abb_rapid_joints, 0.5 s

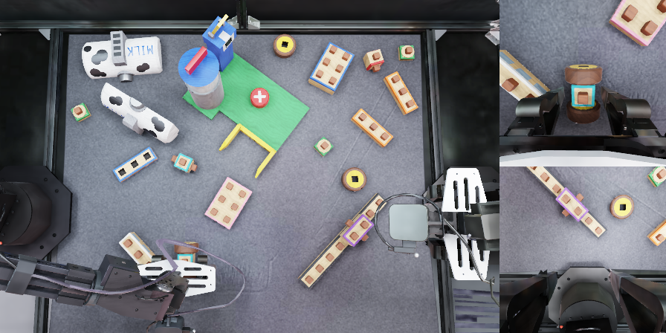R joints 6 -41 37 -1 89 6, -12 -305 213, -1 4 -100, 100 0 -1, 53. L joints -21 13 22 9 58 65, -99 125 31, 13 0 -99, 1 -100 0, 53. Camera 2 -9 844, 12 0 -99, 0 -100 0
T_ROB_R: MoveAbsJ [6.2,-40.9,36.6,-1.1,88.9,5.6], vmax, fine, tool0;
T_ROB_R: g_MoveTo 52.8;
T_ROB_L: MoveAbsJ [-21.3,13.1,22.1,8.7,57.8,64.6], vmax, fine, tool0;
T_ROB_L: g_MoveTo 53.1;

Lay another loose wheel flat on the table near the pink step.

T_ROB_R: MoveAbsJ [6.3,-39.1,37.3,-1.4,88.6,6.1], vmax, fine, tool0;
T_ROB_R: g_MoveTo 54.0;
T_ROB_L: MoveAbsJ [-21.3,8.7,19.0,8.1,64.8,65.8], vmax, fine, tool0;
T_ROB_L: g_MoveTo 54.0;
